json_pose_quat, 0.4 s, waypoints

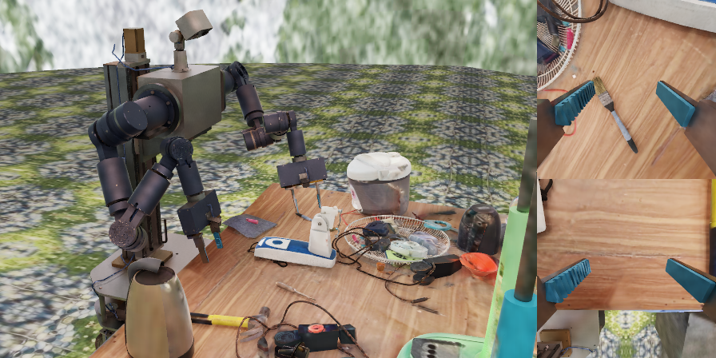R 307 -436 99, 28 -2 -96, 1 -100 2, 92. L 470 -16 92, 28 -24 -93, -87 -46 -15, 74. Camera 950 -1740 846, -32 88 -34, 94 34 0
{"right": {"position": [0.307, -0.436, 0.099], "rotation": [0.011, 0.990, 0.007, 0.141], "gripper": 0.092}, "left": {"position": [0.470, -0.016, 0.092], "rotation": [0.026, 0.834, -0.518, 0.186], "gripper": 0.074}}

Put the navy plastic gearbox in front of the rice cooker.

{"right": {"rotation": [0.011, 0.990, 0.007, 0.142]}, "left": {"position": [0.587, 0.006, 0.084], "rotation": [-0.035, 0.891, -0.326, 0.315]}}
